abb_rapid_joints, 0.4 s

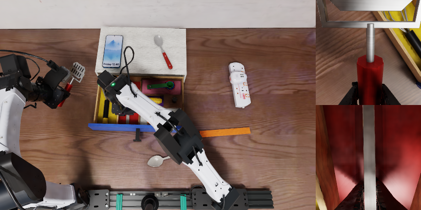R joints 46 141 120 -67 -2 44, 337 95 25, 0 3 -100, 1 -100 -3, 11. L joints 17 98 80 -57 22 51, 368 307 152, 34 -25 -91, -59 -81 1, 20. Camera 75 -21 866, 32 -1 -95, -1 -100 1
T_ROB_R: MoveAbsJ [45.9,140.8,119.8,-67.0,-1.6,44.4], vmax, fine, tool0;
T_ROB_R: g_MoveTo 11.2;
T_ROB_L: MoveAbsJ [16.8,97.6,79.6,-57.4,21.8,50.9], vmax, fine, tool0;
T_ROB_L: g_MoveTo 20.0;

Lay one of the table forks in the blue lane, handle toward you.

T_ROB_R: MoveAbsJ [46.0,140.6,126.5,-71.7,-0.5,44.5], vmax, fine, tool0;
T_ROB_R: g_MoveTo 0.0;
T_ROB_L: MoveAbsJ [16.0,96.9,79.8,-57.7,21.1,49.8], vmax, fine, tool0;
T_ROB_L: g_MoveTo 0.0;
